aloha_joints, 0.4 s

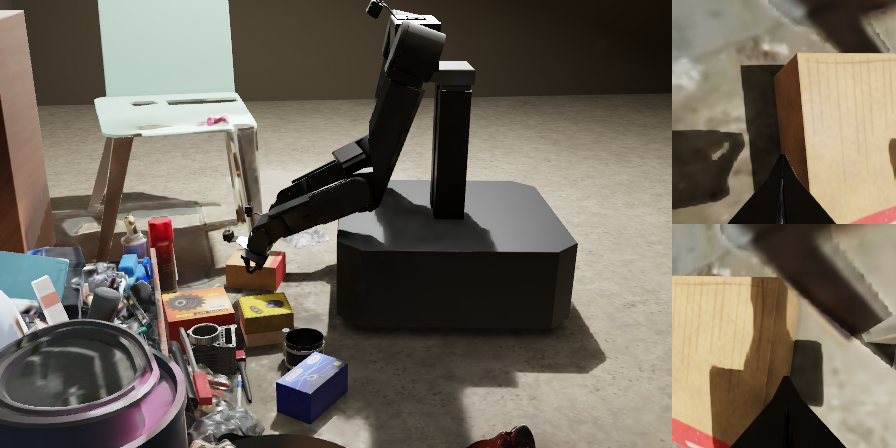R joints -12 6 22 -58 -33 -8 39, 535 -116 72, 41 26 -88, 0 -96 -29, 0. L joints 19 2 -21 44 22 -4 -40, 556 39 69, 32 -34 -88, -24 -93 27, 0. Torso joints 317. Base. Camera 257 1995 926, 3 -94 -34, -100 -3 0
[0.338, 0.032, -0.370, 0.777, 0.380, -0.066, -0.700, 0.00, -0.204, 0.100, 0.384, -1.005, -0.570, -0.140, 0.676, 0.00, 0.317, 0.000, 0.000, 0.000]

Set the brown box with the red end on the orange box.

[0.388, 0.039, -0.432, 0.654, 0.437, -0.067, -0.626, 0.00, -0.241, 0.077, 0.384, -0.897, -0.572, -0.113, 0.624, 0.00, 0.317, 0.000, 0.000, 0.001]
